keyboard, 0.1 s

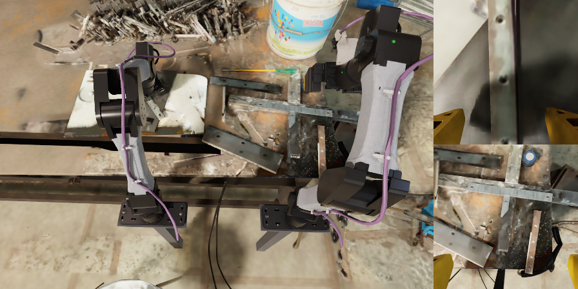R 300 519 461, -1 88 47, 100 1 -1, 93. L -261 783 648, -25 90 35, 84 2 55, 66. Camera 803, 1 88 48, 100 -1 0

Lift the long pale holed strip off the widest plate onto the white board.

L> x1
